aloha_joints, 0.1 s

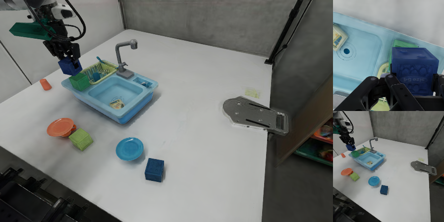R joints 2 34 19 -106 -17 137 25, 602 222 216, 0 0 -100, -12 99 0, 46. Camera 215 -373 572, 63 28 -72, 41 -91 0
[0.041, 0.596, 0.334, -1.857, -0.289, 2.392, 0.431, 0.52]

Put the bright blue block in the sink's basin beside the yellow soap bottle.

[0.032, 0.593, 0.340, -1.864, -0.283, 2.394, 0.415, 0.06]
